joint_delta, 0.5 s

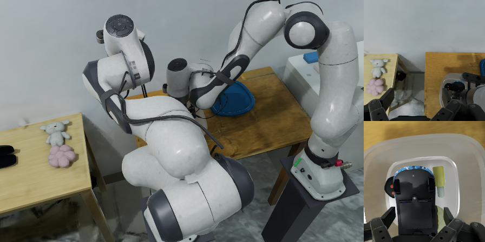R joints 21 29 33 -121 -29 141 86, 343 161 76, 4 -3 -100, -20 -98 2, 87. L joints 5 -65 6 -162 1 126 7, 354 361 413, 50 0 -87, 2 -100 1, 87. Camera -513 416 1164, 61 -19 -77, -30 -95 0

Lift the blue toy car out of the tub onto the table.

R513526487509485515500501 L500500500500500500500501
